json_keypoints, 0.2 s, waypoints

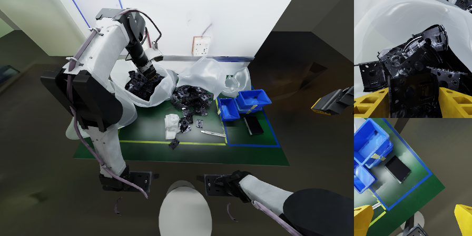R 181 -434 301, 37 -28 -89, -63 -77 -2, 94. L 501 172 198, 39 -1 -92, -71 -64 -29, 51. Camera 43 -1 536, 48 3 -88, 4 -100 -1
{"right": {"points": [137.1, -400.8, 407.2, 217.3, -390.1, 301.8, 145.0, -478.2, 299.5]}, "left": {"points": [454.4, 173.4, 308.5, 475.6, 148.7, 187.6, 526.2, 194.7, 208.2]}}

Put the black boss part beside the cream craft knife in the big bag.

{"right": {"points": [137.1, -400.8, 407.3, 217.4, -390.3, 301.9, 145.1, -478.4, 299.7]}, "left": {"points": [451.0, 178.5, 301.7, 472.5, 152.6, 181.9, 519.3, 195.4, 199.1]}}
